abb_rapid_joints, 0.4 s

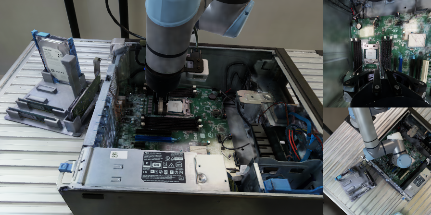R joints 61 -88 131 -124 -96 64, 357 -78 61, -21 1 -98, 98 -4 -21, 12. Camera 762 -104 473, -70 5 -71, 2 100 6
MoveAbsJ [61.3,-88.2,131.4,-123.5,-96.3,64.2], vmax, fine, tool0;
g_MoveTo 12.5;

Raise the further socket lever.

MoveAbsJ [61.4,-88.3,131.7,-124.1,-96.4,64.3], vmax, fine, tool0;
g_MoveTo 0.3;
